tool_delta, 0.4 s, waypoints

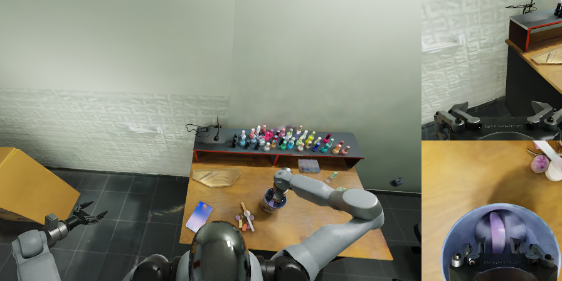R 342 1216 473, 0 100 0, -87 1 50, 40. L -587 988 376, 39 57 72, 88 0 -47, 102. Camera 1272, -2 78 62, 100 3 0

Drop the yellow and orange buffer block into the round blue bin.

R506505385500499498501
